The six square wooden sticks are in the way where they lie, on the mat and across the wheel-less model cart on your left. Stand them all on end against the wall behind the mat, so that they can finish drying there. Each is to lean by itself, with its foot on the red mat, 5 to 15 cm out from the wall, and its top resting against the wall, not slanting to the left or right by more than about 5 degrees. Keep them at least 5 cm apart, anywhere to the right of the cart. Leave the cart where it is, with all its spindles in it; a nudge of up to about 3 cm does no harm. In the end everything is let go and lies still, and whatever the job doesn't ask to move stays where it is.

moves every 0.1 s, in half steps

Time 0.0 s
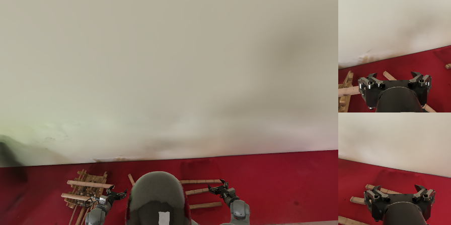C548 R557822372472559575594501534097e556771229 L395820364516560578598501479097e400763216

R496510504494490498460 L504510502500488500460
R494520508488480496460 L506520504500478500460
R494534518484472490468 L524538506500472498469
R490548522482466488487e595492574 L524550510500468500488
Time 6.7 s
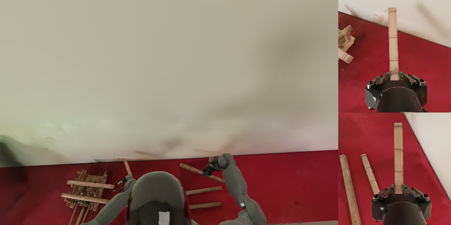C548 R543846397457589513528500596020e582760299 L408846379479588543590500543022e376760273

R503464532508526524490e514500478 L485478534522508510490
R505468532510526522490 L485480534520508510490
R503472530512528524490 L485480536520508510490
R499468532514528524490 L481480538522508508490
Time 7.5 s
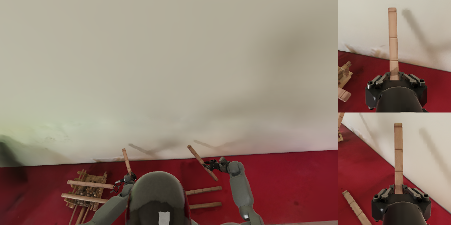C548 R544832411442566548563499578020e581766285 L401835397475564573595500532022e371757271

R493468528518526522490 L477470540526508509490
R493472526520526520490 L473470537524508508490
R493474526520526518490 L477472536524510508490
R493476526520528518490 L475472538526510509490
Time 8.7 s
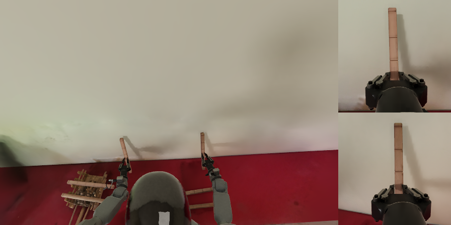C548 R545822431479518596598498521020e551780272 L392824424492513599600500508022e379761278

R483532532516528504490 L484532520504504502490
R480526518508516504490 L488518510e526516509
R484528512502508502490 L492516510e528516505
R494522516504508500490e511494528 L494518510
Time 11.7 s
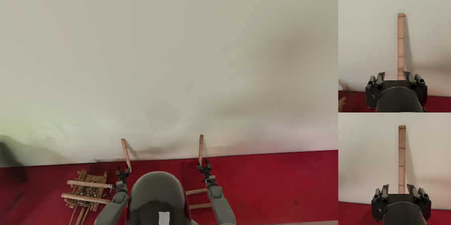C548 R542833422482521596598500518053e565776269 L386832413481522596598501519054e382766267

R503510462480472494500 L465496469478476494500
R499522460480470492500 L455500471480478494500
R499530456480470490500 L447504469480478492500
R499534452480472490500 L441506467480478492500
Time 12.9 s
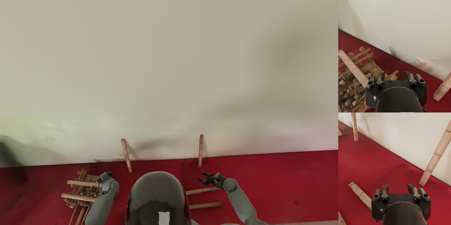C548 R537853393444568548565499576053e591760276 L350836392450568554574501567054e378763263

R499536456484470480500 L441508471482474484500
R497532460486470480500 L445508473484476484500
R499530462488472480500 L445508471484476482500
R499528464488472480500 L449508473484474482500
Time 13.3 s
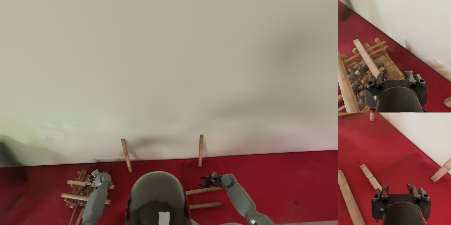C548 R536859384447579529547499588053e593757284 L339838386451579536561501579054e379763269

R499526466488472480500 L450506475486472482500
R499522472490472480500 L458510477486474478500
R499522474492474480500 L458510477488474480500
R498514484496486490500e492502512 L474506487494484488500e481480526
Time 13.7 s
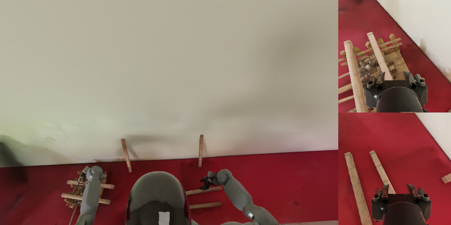C548 R536863379454588515530499595053e593755290 L331838382458588522546500589054e379762277

R494510486496488492500 L486508488494488490500e478478520
R496512486496484488500 L480506484490486490500
R494510488496478484500 L480504490492484486500
R492512482496476482500 L482504490494484484500
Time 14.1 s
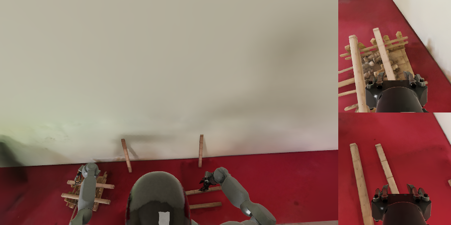C548 R537865377463592507517499598053e591755294 L327839380464592513536501593054e377758282

R492512486498476482500 L484506488494482484500e483476530
R492510486498476484500 L486506490494482484500e481472532
R492506490498482488500 L482502490494488490500
R492506492498480486500 L488506490494484486500
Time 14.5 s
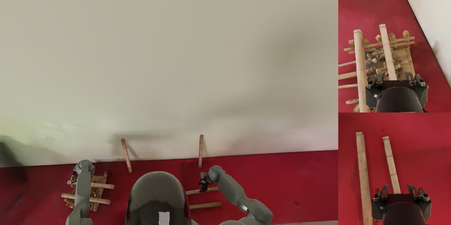C548 R536867375473596501502499600053e589754299 L325840379473596507525500597054e375754289

R494506490498474480500 L490506488494476478500
R490504492500474482500 L490504492494476478500e489464544
R490504492502476484500 L492506492494478480500e485464538
R494504494500486492500 L490504488496488492500
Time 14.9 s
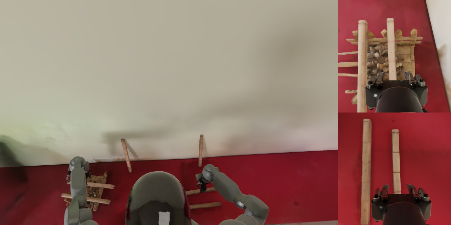C548 R536867373486599498486500599053e587753303 L324840378486599501511500599054e374748297

R492502496 L494504490
L502506494
hold
L502502498
L502504496
L500502498
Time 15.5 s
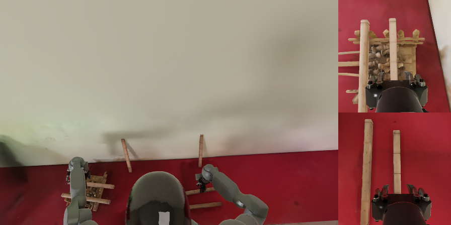C548 R536867373486599498485500599053e587753304 L324840377487599501510501600054e373748297

hold
hold
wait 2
R498526500 L500526500
R496554500 L502554500
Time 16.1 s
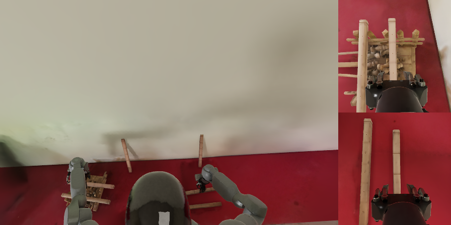C548 R535871374485599498485500599053e585754304 L323843378486599502510500600054e374748298

R498554498500500498485 L504556494498500498485
R500542496500502498485 L502542492498500498485
R502522500500500500460 L496520494498500500460
R502510498500500500468 L502510496498500500468
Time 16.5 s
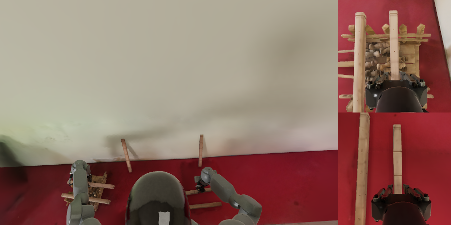C548 R535877373486599498485500599030e581757305 L324850377487599501510501600030e376747301

R502504502500500498480 L502502502500500500480
R502504502502500500488 L500502500500500500489
R502476502502500500488 L500474500500500500489
R502448502502500500488 L500446500500500502489e473496469
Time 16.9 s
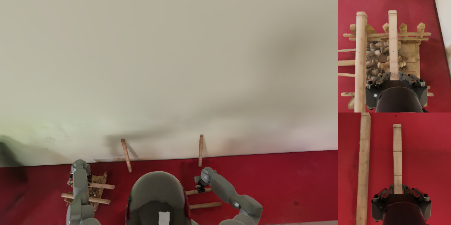C548 R535875372486599497485501599022e583756304 L325848377488599500509501600022e375748299

R502424506500504502490 L494422506502504504490e465492459
R502416510502506504490 L492414504502508508490
R502420516502512510490 L506424510504512514490
R502428516502516516490 L508430514506518520490
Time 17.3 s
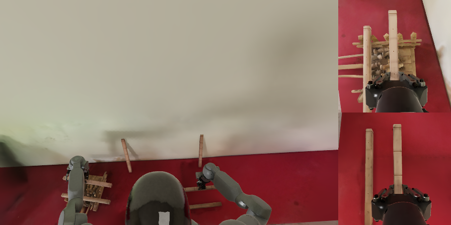C548 R534860373480598498491500600022e590752302 L324832377481598502515501599022e369747291

R506444518502520516490 L516448516506520520490
R504454518502522516490 L516462516506520522490e473486463
R504474514502512510490e508504480 L512482510504512512490e478484480
R508490510e500506490 L504492502500506504490
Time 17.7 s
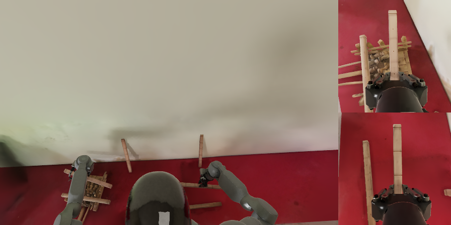C548 R534853375471596501501500600022e594751298 L327826380470595507525501597022e365746285

R502496504
R498496502
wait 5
R498490510500510508490 L508496508504508508490
R494478522502518518490 L518490516506514516490
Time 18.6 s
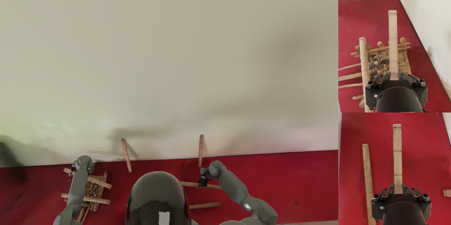C548 R533852376469595501504500600022e593751298 L326825380468594508527501596022e365746284

R497472536504524522490 L532492525508520522490
R499472544504528522490 L537492533510522524490
R497472550506528522490 L543496535510524522490
R493474552508528524490 L545496537510524520490e498502490
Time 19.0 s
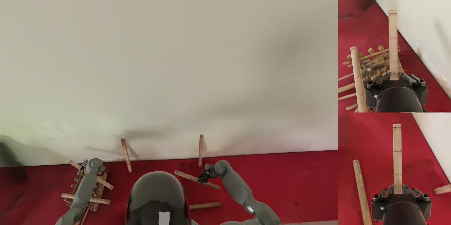C548 R531845385453587512524500597022e594753293 L333823387454586521543501590022e365748280

R489476552508528524490 L545498535512522520490e498502490
R489478552508528522490 L539496535512522522490
R487476554510528522490 L541498535512524520490
R487476554512528522490 L543498537514524518490
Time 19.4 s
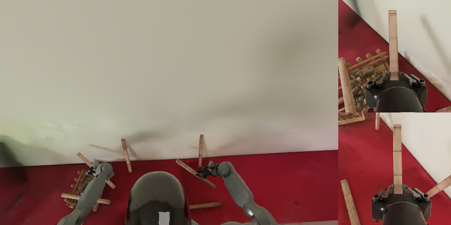C548 R529841395443578528543499590022e592757289 L341822395445575537557501582022e365749279

R487474552512528522490 L543498533516522518490
R485472552514528522490 L545498533518524518490
R485470552516528522490 L545500531518524518490
R483468550516528522490 L543498529518524518490
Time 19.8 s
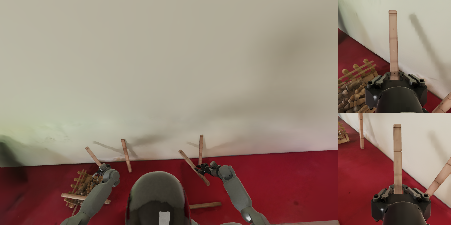C548 R527836406440565547561499579022e587762284 L349820402443561555570500571022e366750276

R485464548518530522490e459538463 L541498529518524518490
R485462546520530520490e453540461 L541498527518524516490
R483464544520530520490 L539502527520524514490
R483462542520530520490 L535504527520524514490e512516486
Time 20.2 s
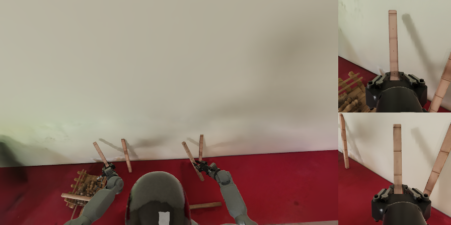C548 R525829415445549568577498564022e578769277 L357819409449544573582500557022e366751274

R483468540520530516490 L532510525518524512490e512516488
R483470538520530514490 L530510525518526510490
R483476536522530514490 L523510528518528510490
R485482536522532514490 L521516526518528510490
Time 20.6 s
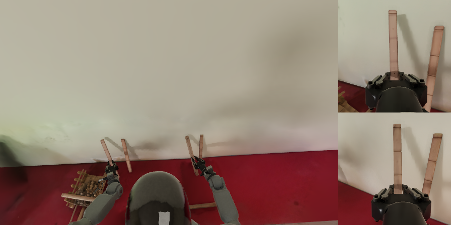C548 R524823423458532585589498545022e566775272 L364819415462529588592500539022e368753273

R487494532518532512490 L517520526518528508490
R487498532518532510490 L513522530516528506490
R489510532518534508490 L505524532516528506490
R487518534518534506490e441510529 L503528530516528504490
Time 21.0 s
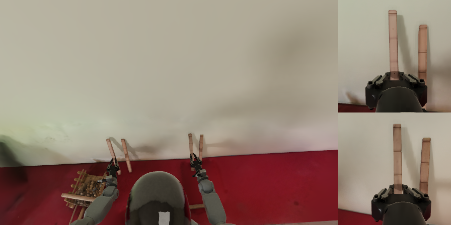C548 R523823430480517596598498521022e552779272 L369823422483516597598499517022e372756277

R487524530514528504490e459502541 L496530522510520504490
R484530524510520502490 L490528516506512502490e540524525
R488522514504510502490 L492514510504506502490e530520511
R488520512500506502490 L492514508502502500490
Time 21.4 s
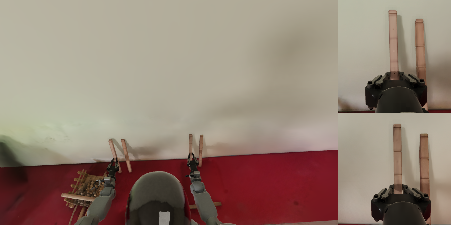C548 R522827433492511599600499509022e545780278 L369827425492512599600500508022e378760281

R496514516e511492534 L496512510
R494512514e521492532 L498512510
R496512508 L498508510
R502514506 L498508508500502500490
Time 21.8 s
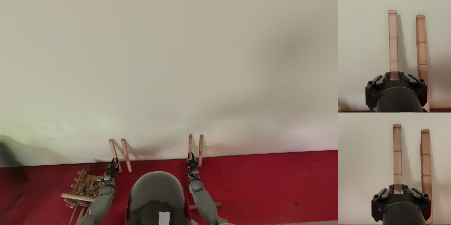C548 R521830436493511599600499507022e547778284 L369830427493512599600500507022e382761285

R500510508 L498506508
R496506506e514492522 L496506504e522512504
R494506504e518492520 L500506502e524514502
R498508502 L498510498
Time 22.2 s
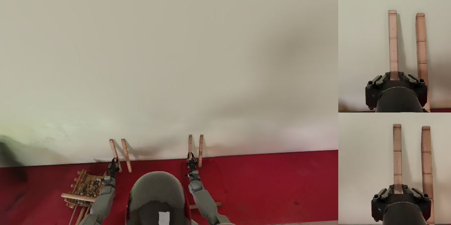C548 R521831437493511599600500507022e549778287 L369831428494512599600500506022e385763286

R502510500 L498512498
R502504502 L500504500
Re508496508
hold
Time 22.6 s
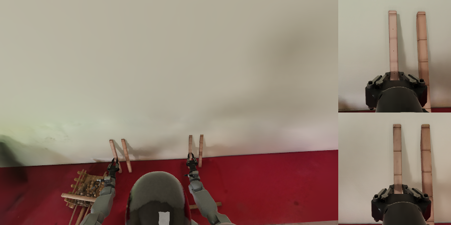C548 R521833437493511599600500507022e549777288 L368832428493512599600500507022e386763287

hold
hold
hold
hold
hold
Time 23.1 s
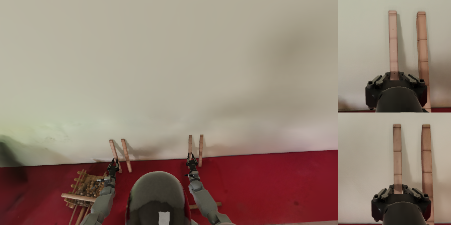C548 R521833437493511599600499507022e550777288 L368832428493511599600500507022e386763287

hold
hold
R500498500500502500527 L502504500500500500528
R500498498500502500527 L502504498500500500528
R496496482500500500527 L502496486500500500527
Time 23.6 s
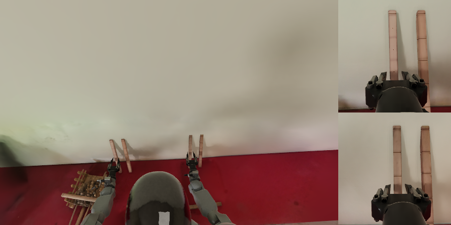C548 R521832437494510599600499506045e551777287 L368833427493512599600500507046e386763286

R499498466500500500512 L503488474502500500511
R505498444496496498505e551500453 L501488454498498500505
R505492432492492498500e569496441 L505484442496496500500
R503494430486482498500 L505484440490490498500e466496409
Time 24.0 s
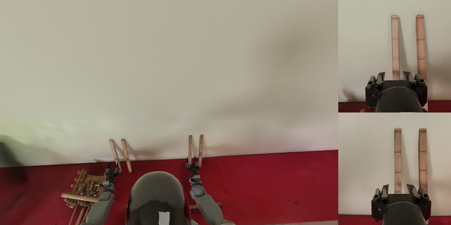C548 R521832425490515598599499511053e560777278 L367832416489516598599501511054e379762274

R503500434482476498500 L503486446484482496500e474494415
R509504438480472494500 L493484452482478494500
R509516438478470494500 L485486456480478496500
R511522440480472492500 L479492456480478494500
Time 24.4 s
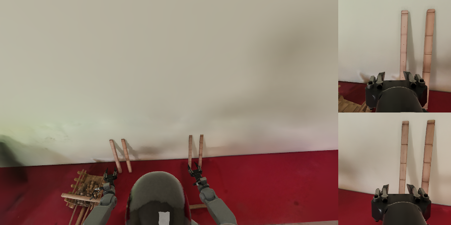C548 R522835412471531591595500531053e576771270 L363832405473531591596501528054e373760260

R511526438480474492500 L479496456480478492500
R509530434480474492500 L473498453482478492500
R509530434482474490500 L473498453482480492500
R509532434482476490500 L469502451482480492500
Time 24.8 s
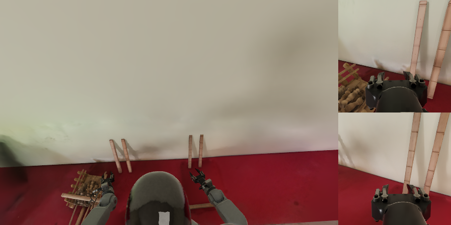C548 R523841400457545579588500548053e587764267 L356834394461546580590501543054e370757255

R509532432482476488500e536472487 L467498453484480492500e499496474
R509534432482476488500e532474491 L469502451484480490500e503498474
R511530436484476488500 L469502449484478488500
R511530438484476486500 L469502451482478488500
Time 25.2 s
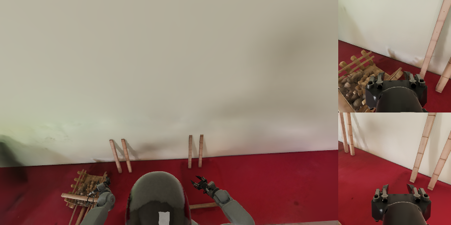C548 R524847388449556566579500561053e594759266 L350835384455558568584501555054e370756250

R509532434484474486500 L467500453484478488500
R507530436486474484500 L467500453484478488500
R509532436484474482500 L467504451484478486500
R505530436484472484500 L467500455484476486500
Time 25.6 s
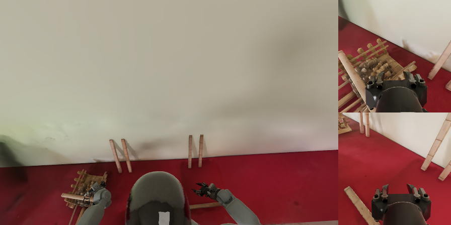C548 R525854373445570546564500577053e600753269 L342837372451572549572501570054e369755248

R507528440486472482500 L465502453484476484500
R509530440486472480500 L469502459486476482500
R505528442488472480500 L467500459486474484500e512512506
R507526446488470478500e504494518 L471502463486474482500e512512512
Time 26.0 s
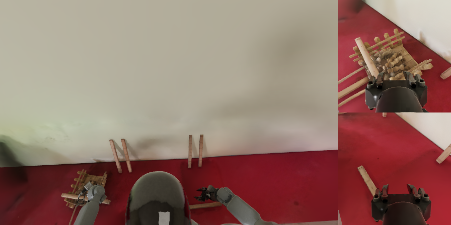C548 R527860361449581528546499589053e603750274 L336839362454583532558501582054e370756249

R505524446488470478500 L477504468488474480500
R501518458490472480500 L475500473490476482500
R499518460492472480500 L482502480492480484500
R500512476496482486500 L488500490496488492500
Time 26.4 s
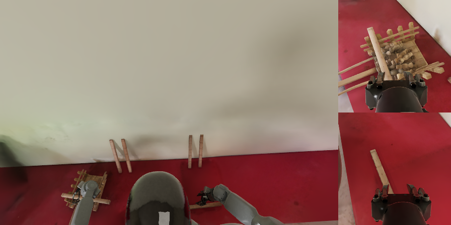C548 R528864353458590513528499596053e603749279 L332839356460590519545501589054e370757252

R498510478496484488500 L490502490494486488500e486488516
R500510476496480484500 L492504484492482482500e482484522
R496506482496484488500 L482496490496486490500
R492506484496484490500 L490500490496486490500
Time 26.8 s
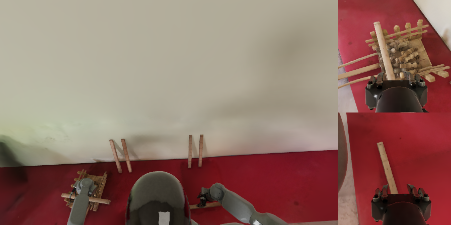C548 R529866349466594506516500599053e602748283 L331840353467594512535501594054e368755256

R496508486498482486500 L492502490494484486500
R494506488498486488500 L492498496496486488500e482482520
R492506484498480486500 L494500494496482484500e478476522
R496506484498472478500 L490500488494478480500
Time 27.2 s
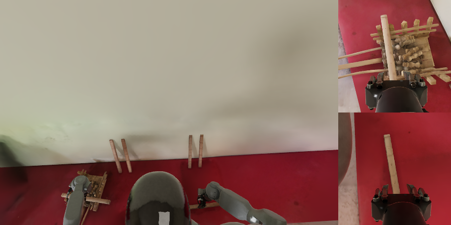C548 R530867347475597502505499600053e601749287 L331840352476597506526500597054e366753259

R490504486500474480500 L490502492494478482500
R486504488500478484500 L492500496496482484500
R492504490500488492500 L498502498498490490500e484482512
R490500498e494508498 L496500500e484482502
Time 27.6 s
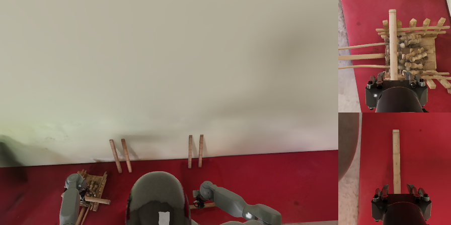C548 R530868346486599499490500599053e598749292 L330840350487599501513501599054e365752264

R496500498
R494500498
R494500500
R494500498
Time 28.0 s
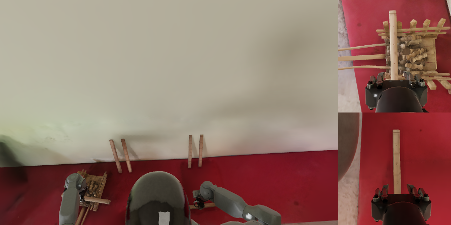C548 R529868345486599499490499599053e598750292 L329840350486599501513501599054e364751264

hold
hold
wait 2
R500526502 L502526500
R498552502 L504554500
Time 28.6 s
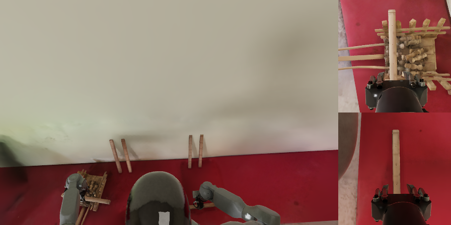C548 R529871346486599500490499599053e597751292 L330843351486599501513500599054e365751264

R502554498498500500485 L504554494500500498485
R502542496498500500485 L500538494500500500485e498496508
R502524500500500498460 L494518498498500502460e490488506
R500512496498500498468 L496508498498500500468
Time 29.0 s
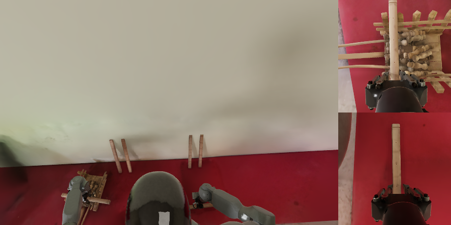C548 R529877346486599499490499599030e593754292 L330851350487599501513501599030e365752266

R500506498498500500480e494510490 L496500502500500500480
R502504500500500500488e494510488 L496502498500500500489
R502478500500500500488 L496474498500500500489
R502452500500500500488 L496446498500500502489
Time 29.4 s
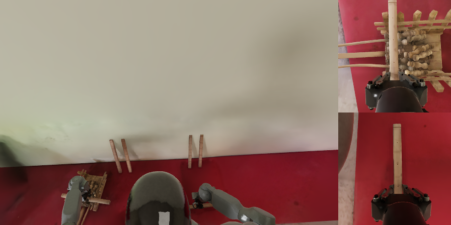C548 R528875345486599498489500599022e594754290 L331848350488599500513502599022e364750265

R502428504502502502490 L492420504502504506490e464460477
R502418508502504504490 L498414508504506506490e460452475
R500422510500510510490 L506422508504512514490
R500428516500516514490e527482467 L518436512504518518490
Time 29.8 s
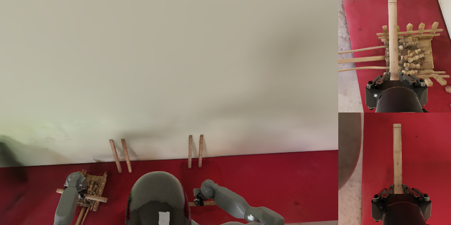C548 R527860346481598499495500600022e600749288 L331833351481598503518501598022e358743261

R502442520502520516490e519492462 L528452521504520520490
R493452526502522518490 L530464523506520520490e480472494
R500472522502512508490 L524484512504514510490e484476496
R506490512 L506492502500506504490
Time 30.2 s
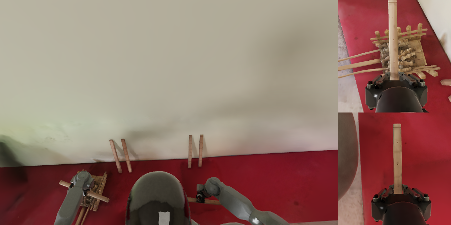C548 R527853349472596502506500600022e602748283 L335827354472596508528501596022e356740259

R502498502
L496498502
L496496502
L498498500
L498498500
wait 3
R494488516502510508490 L516496514504506508490
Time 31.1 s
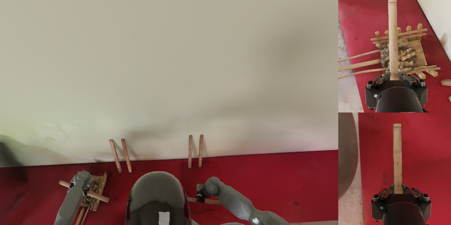C548 R526852350471596502507500600022e602748283 L335826355470595508528501596022e356740259

R487476532502518516490 L533492527506514516490
R485472550504522520490 L561498537508520518490
R485474560506524520490 L565498543508520518490
R479476562506524520490 L567500545508520516490e512514524
